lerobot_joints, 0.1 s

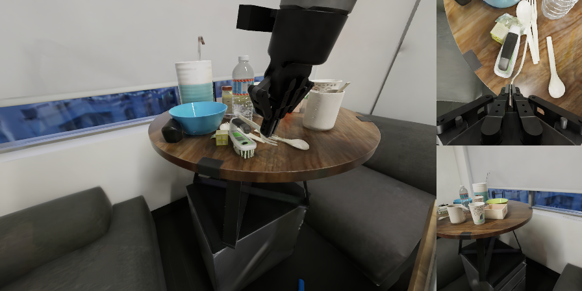R joints -162 -80 128 -152 -95 21, 432 258 77, 26 -1 -97, -6 -100 0, 3. Camera 276 481 178, 73 -50 -47, -59 -81 -5
{"j1.pos": -162.0, "j2.pos": -80.0, "j3.pos": 128.2, "j4.pos": -151.9, "j5.pos": -95.2, "j6.pos": 20.9, "grip.pos": 3}

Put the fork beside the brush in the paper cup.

{"j1.pos": -161.8, "j2.pos": -82.6, "j3.pos": 127.0, "j4.pos": -148.4, "j5.pos": -95.3, "j6.pos": 21.0, "grip.pos": 0}
